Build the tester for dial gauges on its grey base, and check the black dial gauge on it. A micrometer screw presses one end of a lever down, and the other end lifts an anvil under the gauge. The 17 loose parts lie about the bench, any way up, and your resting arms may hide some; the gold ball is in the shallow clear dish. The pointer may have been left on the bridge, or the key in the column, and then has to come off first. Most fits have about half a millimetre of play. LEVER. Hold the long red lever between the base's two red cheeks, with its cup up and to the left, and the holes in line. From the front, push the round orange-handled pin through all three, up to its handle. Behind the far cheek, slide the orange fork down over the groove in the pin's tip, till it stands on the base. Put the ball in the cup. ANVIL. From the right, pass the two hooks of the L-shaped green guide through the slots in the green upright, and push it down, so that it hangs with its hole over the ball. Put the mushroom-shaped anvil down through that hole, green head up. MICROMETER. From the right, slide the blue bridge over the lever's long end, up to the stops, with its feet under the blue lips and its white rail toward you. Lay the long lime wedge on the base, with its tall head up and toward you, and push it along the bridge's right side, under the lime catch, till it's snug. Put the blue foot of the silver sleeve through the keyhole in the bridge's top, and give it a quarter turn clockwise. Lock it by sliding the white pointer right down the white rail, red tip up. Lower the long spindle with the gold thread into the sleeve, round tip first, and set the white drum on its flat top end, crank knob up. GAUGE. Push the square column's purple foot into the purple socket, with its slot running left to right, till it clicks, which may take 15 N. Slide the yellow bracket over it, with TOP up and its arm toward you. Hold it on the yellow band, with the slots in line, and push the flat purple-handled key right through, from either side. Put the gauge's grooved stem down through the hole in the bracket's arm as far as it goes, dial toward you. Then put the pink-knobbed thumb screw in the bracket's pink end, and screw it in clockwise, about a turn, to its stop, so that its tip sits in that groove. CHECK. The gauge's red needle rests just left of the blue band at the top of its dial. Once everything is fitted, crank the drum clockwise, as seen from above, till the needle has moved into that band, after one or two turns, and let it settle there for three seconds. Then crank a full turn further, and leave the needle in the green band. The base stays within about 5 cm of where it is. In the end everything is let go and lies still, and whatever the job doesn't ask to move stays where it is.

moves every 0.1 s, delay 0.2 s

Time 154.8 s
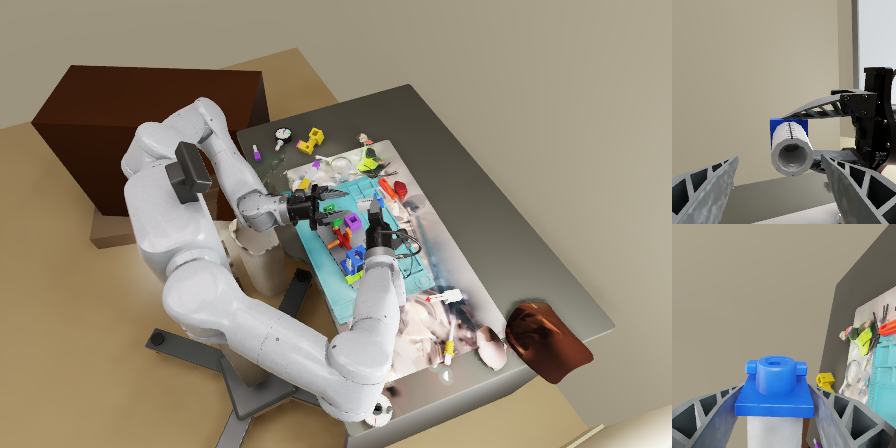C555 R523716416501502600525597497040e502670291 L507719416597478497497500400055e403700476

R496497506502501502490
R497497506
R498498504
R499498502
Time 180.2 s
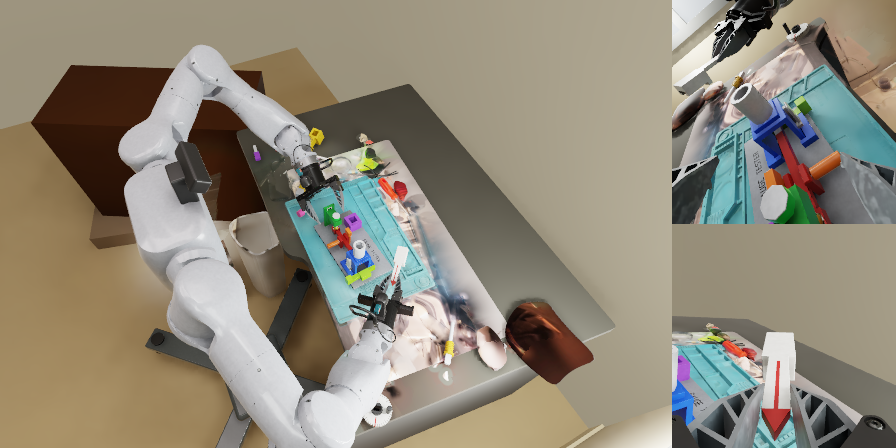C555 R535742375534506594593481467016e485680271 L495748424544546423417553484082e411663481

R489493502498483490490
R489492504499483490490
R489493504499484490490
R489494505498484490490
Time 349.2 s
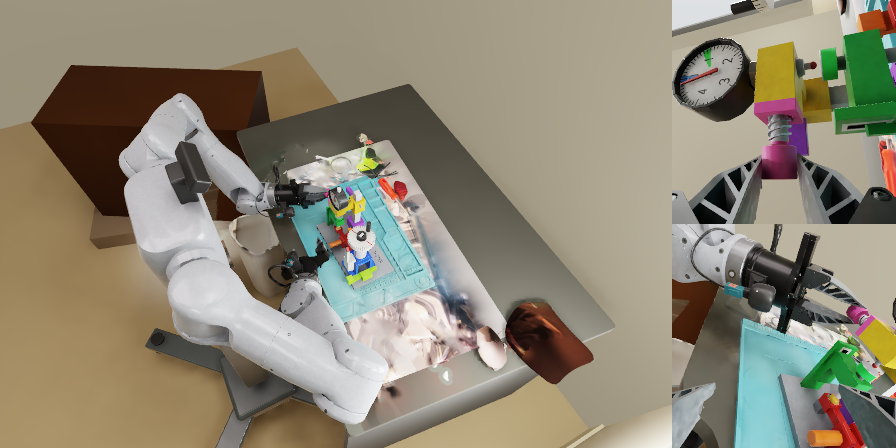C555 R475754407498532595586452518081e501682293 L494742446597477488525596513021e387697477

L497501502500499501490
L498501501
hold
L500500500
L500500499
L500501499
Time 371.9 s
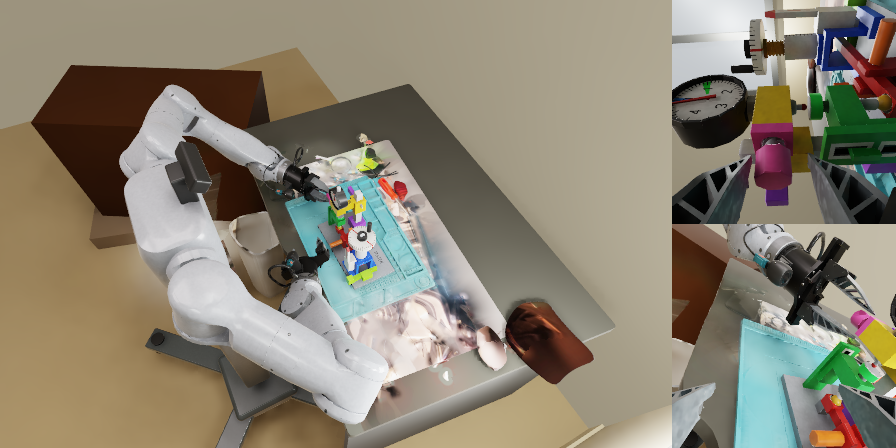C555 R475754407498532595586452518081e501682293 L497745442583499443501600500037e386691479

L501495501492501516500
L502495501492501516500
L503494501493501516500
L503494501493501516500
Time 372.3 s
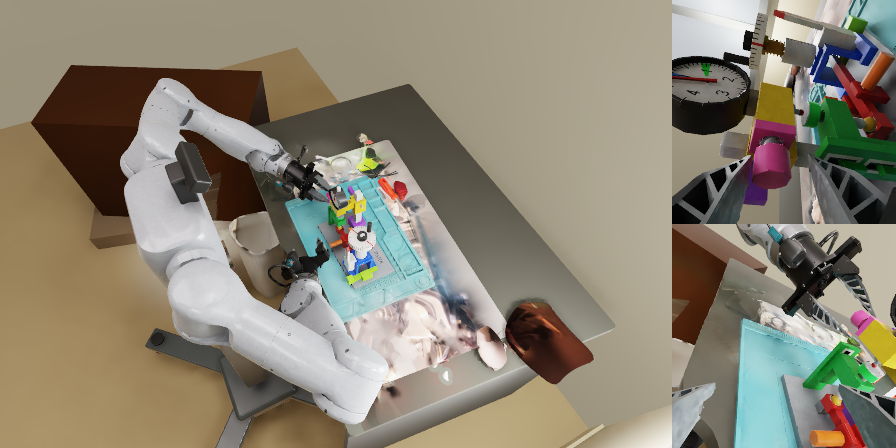C555 R475754407498532595586452518081e501682293 L497746442580514442475596488037e383686480

L503494501492500515500
L502495501492500515500
L502496501492501516500
L502495501492501516500
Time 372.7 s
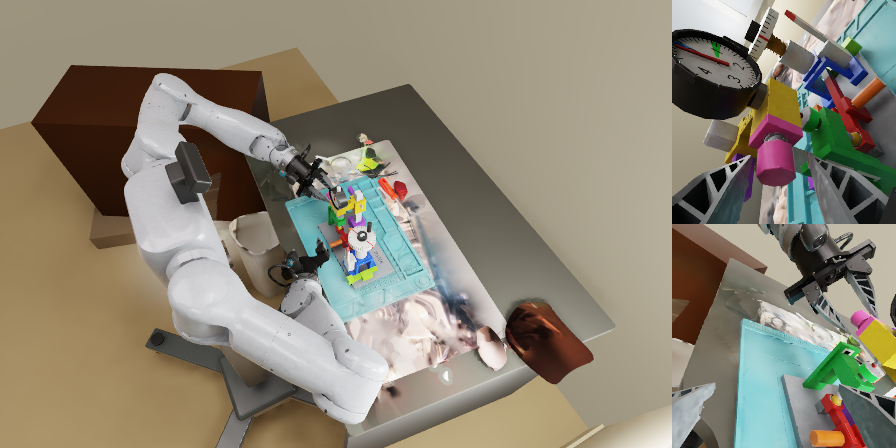C555 R475754407498532595586452518081e501682293 L497746442575527440451584477037e383683480

L503495502493500516500
L503496501493500516500
L503496500492501516500
L504497501492501516500
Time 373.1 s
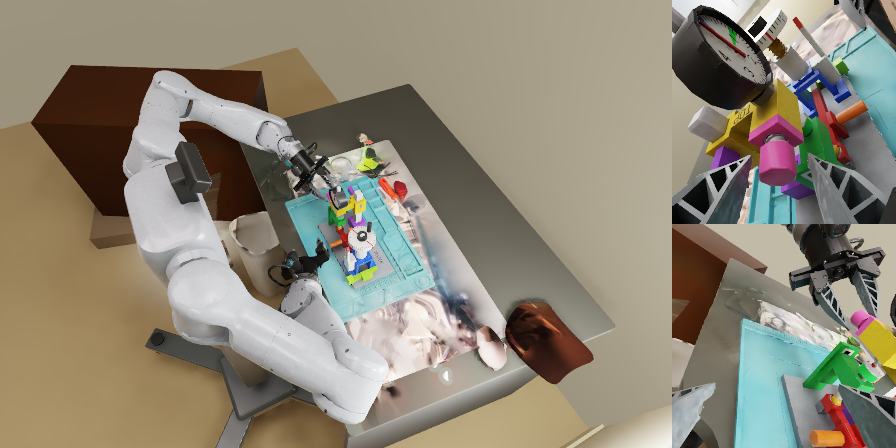C555 R475754407498532595586452518081e501682293 L496746442566538435431565468037e385682481

L505497501496500509500
L505496501
L502497500
L502497500
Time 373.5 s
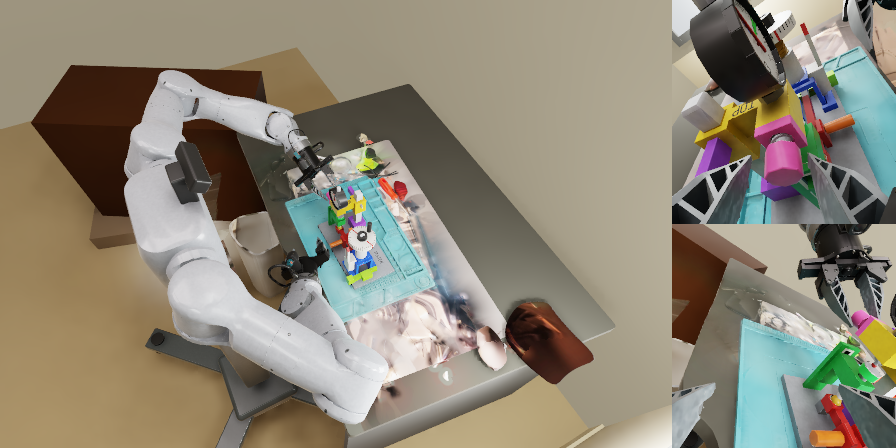C555 R475754407498532595586452518081e501682293 L496746442558544432421549464037e389682482

L502497500
L502497500
L501498500
hold
hold
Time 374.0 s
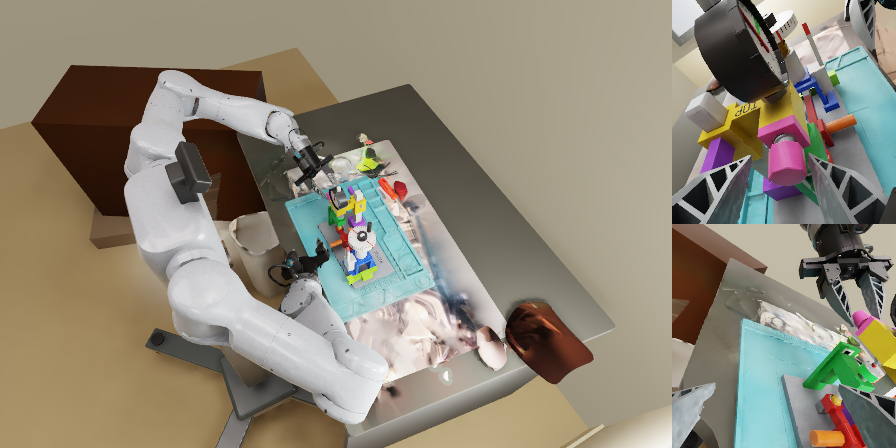C555 R475754407498532595586452518081e501682293 L497745443558544432421549464037e389682482

hold
L499501498499499497500
L497502497498499495500
L495505498498499498470
L496506500499499501470
L498504500500500501482
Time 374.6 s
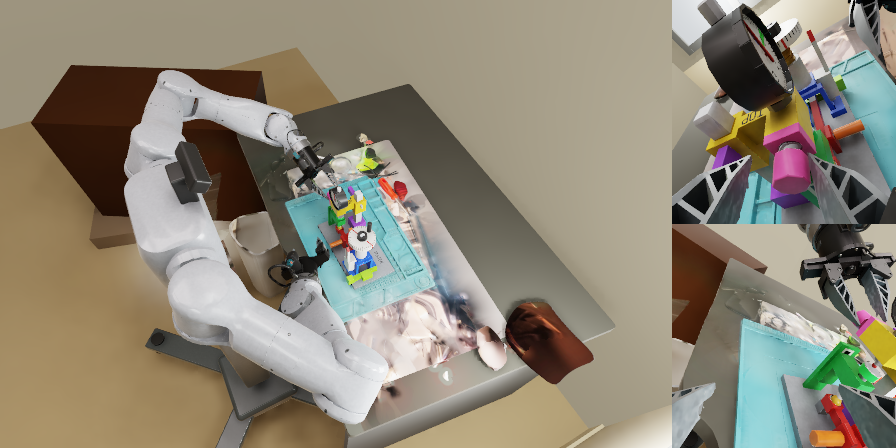C555 R475754407498532595586452518081e501682293 L497744442561540431424553463032e388682481

L498503500500500500487
L498503500500499500487
L498503500500499501487
L499502501505500494490
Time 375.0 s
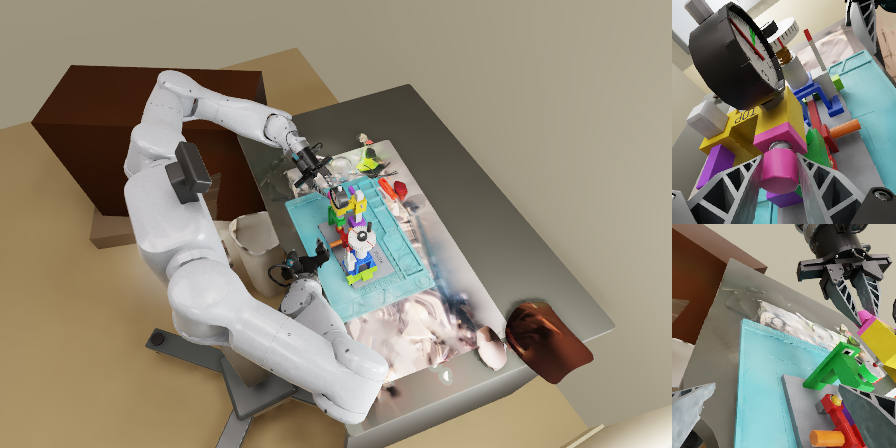C555 R475754407498532595586452518081e501682293 L496745441561540431424552462022e388682481

L500502501510500487490
L500501500510499484490
L500501500508499484490
L500501500508499484490
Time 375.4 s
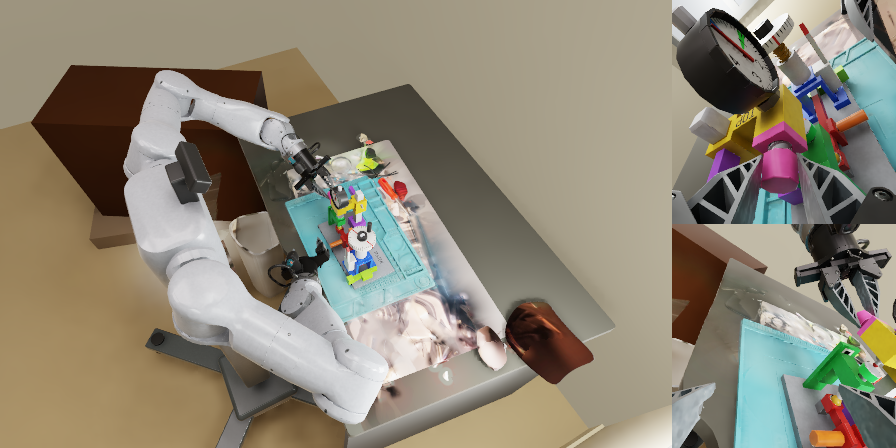C555 R475754407498532595586452518081e501682293 L497745442566537435431565468022e386682481

L500501500508499483490
L500500500508500483490
L500500500508500484490
L500500500508499483490
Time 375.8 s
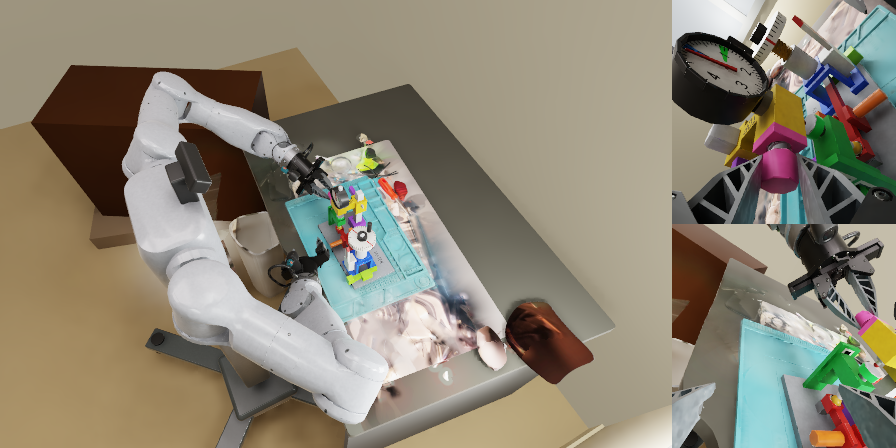C555 R475754407498532595586452518081e501682293 L497744442575527439451584477022e383683481

L500500499508499483490
L500500499508500483490
L501499500508500483490
L501499500507500483490
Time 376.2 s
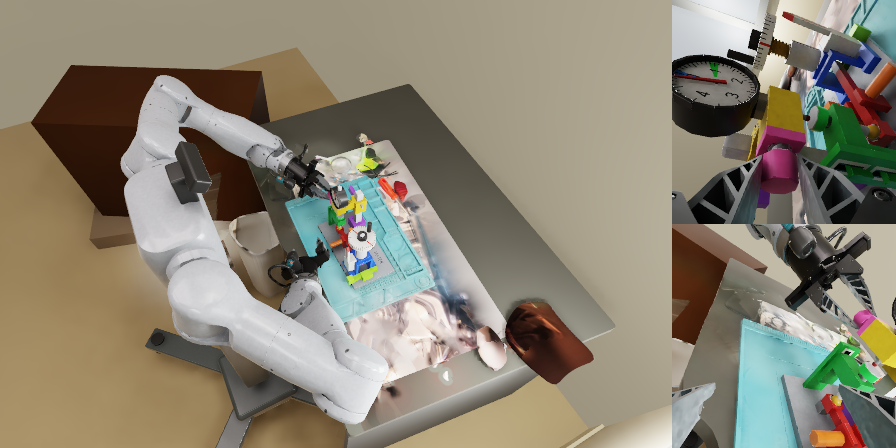C555 R475754407498532595586452518081e501682293 L497744442580515442474596488022e383685480

L500499499507500483490
L500500499508500483490
L500499499508500483490
L500499499508500482490
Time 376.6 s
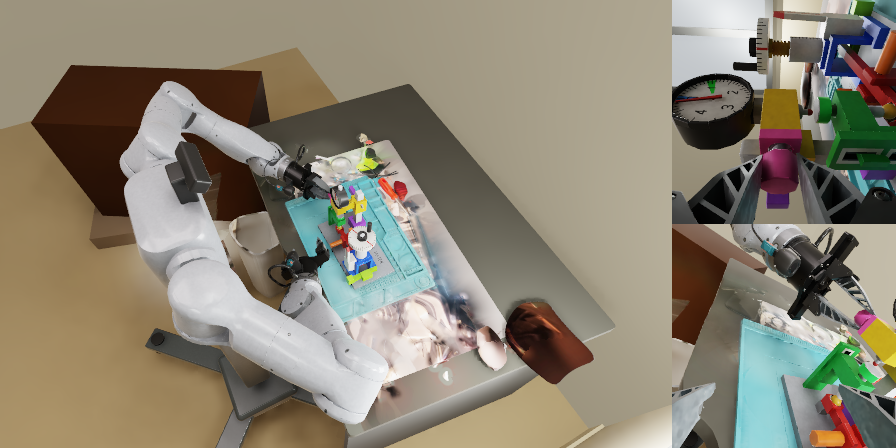C555 R475754407498532595586452518081e501682293 L497743442582501443499600499022e385690479

L500499499508500482490
L500499499507500483490
L500499499507500483490
L500499499508500482490
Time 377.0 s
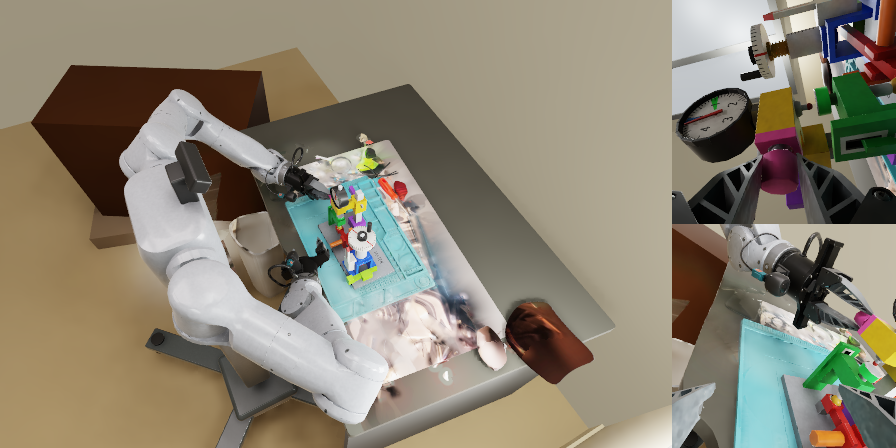C555 R475754407498532595586452518081e501682293 L497742442580487442524596512022e389695478

L500498499508500482490
L501499499504499490490
L501499499501500497490
hold
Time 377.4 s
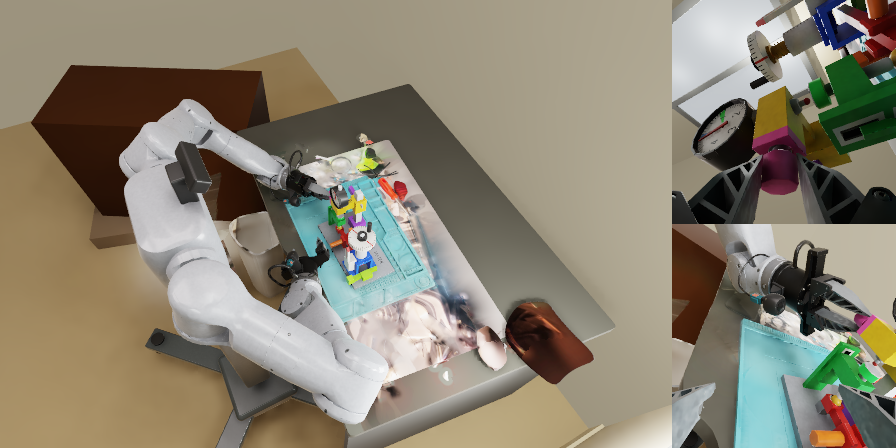C555 R475754407498532595586452518081e501682293 L497742441576475440546586521022e394701475

hold
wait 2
L500499500500500499518
L500499500500500499518
L500499500500500500513
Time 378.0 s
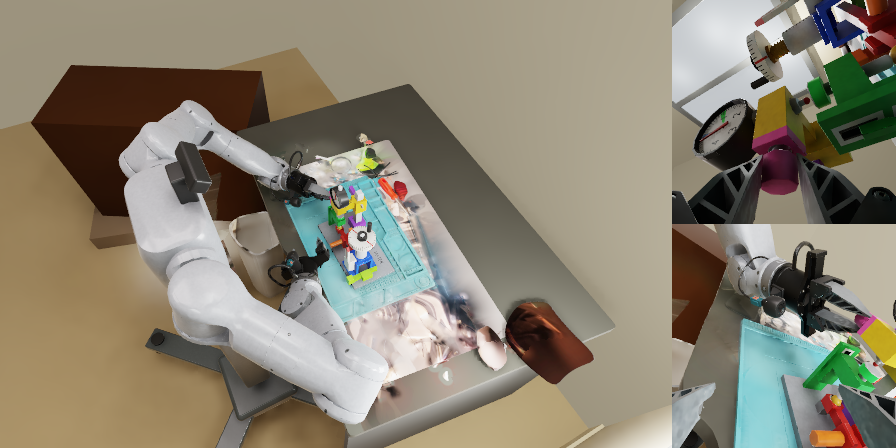C555 R475754407498532595586452518081e501682293 L497742441576474440547586522023e394702475

hold
hold
hold
hold
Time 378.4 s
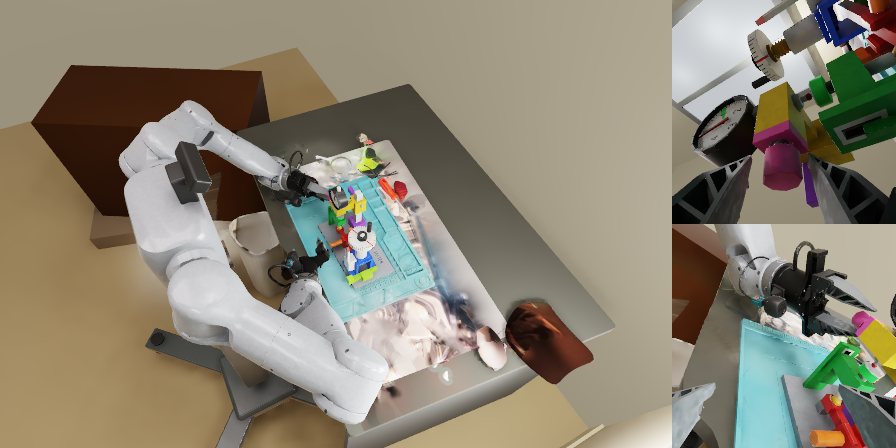C555 R475754407498532595586452518081e501682293 L497742441575473440547585522037e394701475

L500501501496500508500
L501502501493500515500
L500499501492500517500
L501497501492500516500
L501497500492501516500
L501498500492501517500
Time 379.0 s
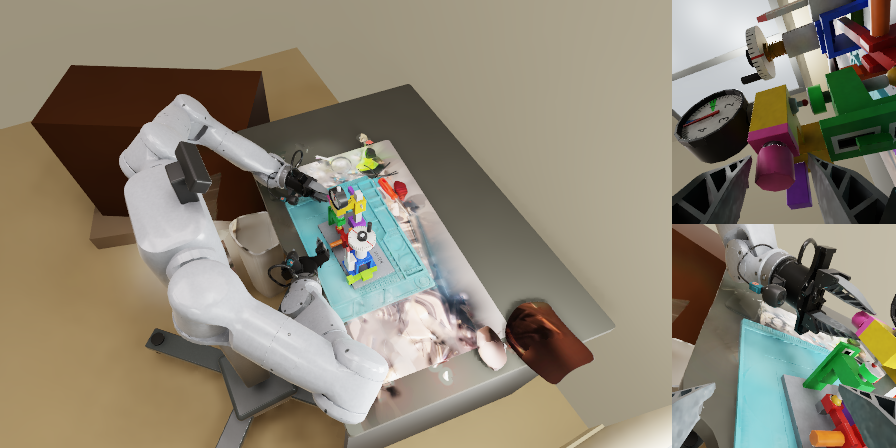C555 R475754407498532595586452518081e501682293 L497743442580484442528595513037e390697477

L501497501492500517500
L500497501492500517500
L500497501492500516500
L501497501492500516500
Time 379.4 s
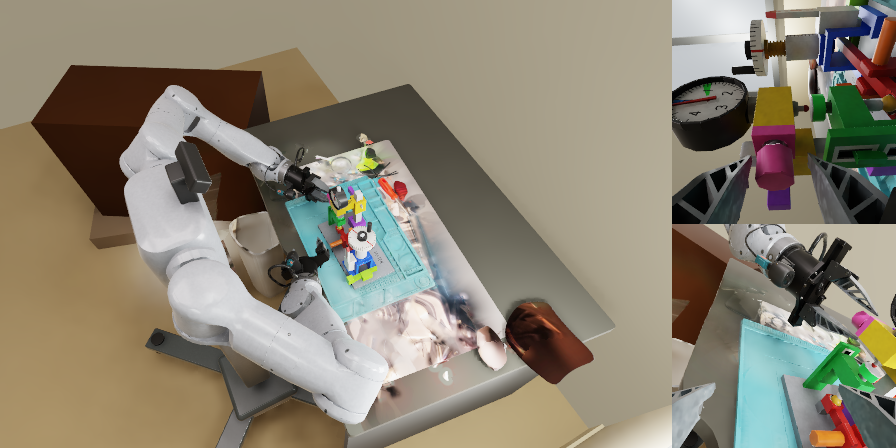C555 R475754407498532595586452518081e501682293 L498744442582499443502600501037e386691479

L501497501492501517500
L501497501492501516500
L502496502493500516500
L502496501493500516500
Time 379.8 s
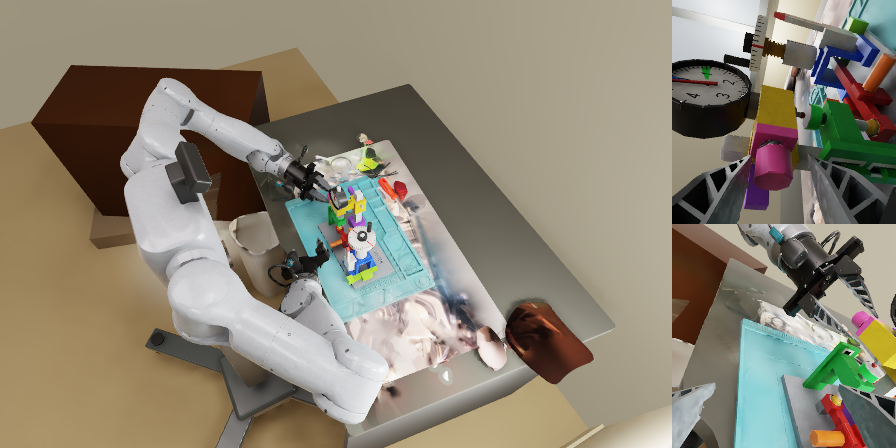C555 R475754407498532595586452518081e501682293 L497745442580514442475596488037e384686480

L502495500492500516500
L502496501492500516500
L501496501492501516500
L501497501492501516500
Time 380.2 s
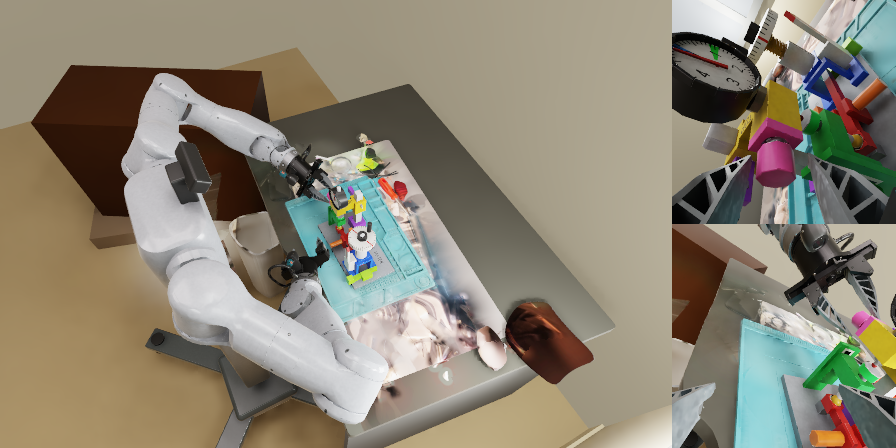C555 R475754407498532595586452518081e501682293 L497746442575527440452585478037e384683480

L502498501493500516500
L503498501493500516500
L503497500492500516500
L503497501492500517500
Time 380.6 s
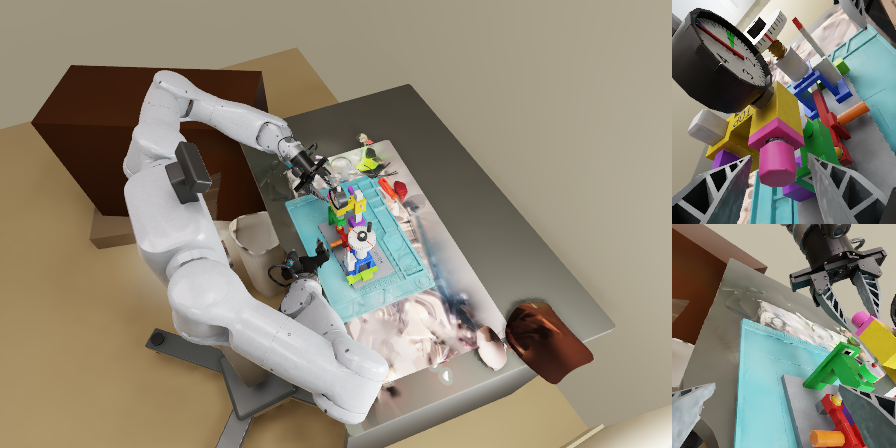C555 R475754407498532595586452518081e501682293 L496746441566538435432566469037e386682481

L503498501496501509500
L504497502
L502499501
hold
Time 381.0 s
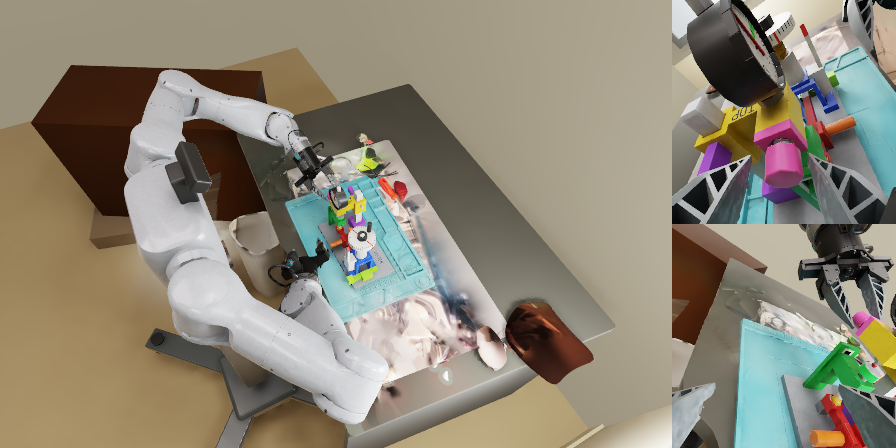C555 R475754407498532595586452518081e501682293 L496745442559543432421550464037e389682482

L501499500
L501498500
L501499500
hold
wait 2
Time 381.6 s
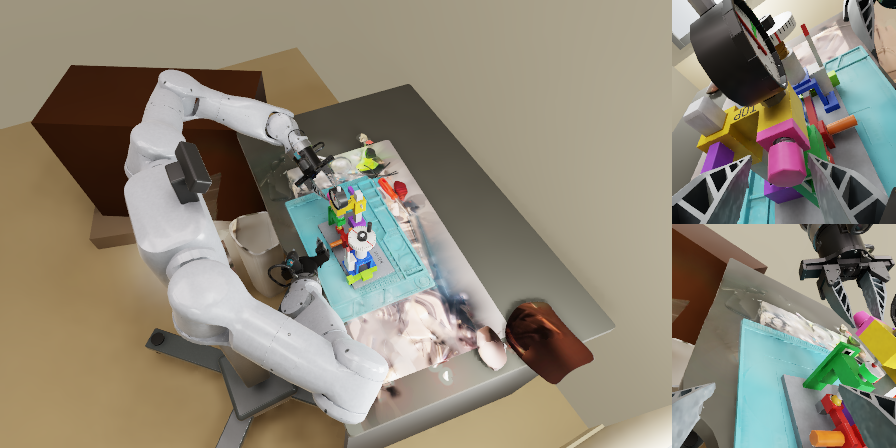C555 R475754407498532595586452518081e501682293 L497745442559543432421551465037e389682482

hold
L499501499499499499500
L498502498498498498500
L497503498499498499470
L495504498499499501470
L497503499499500501482
L498502499500500500487
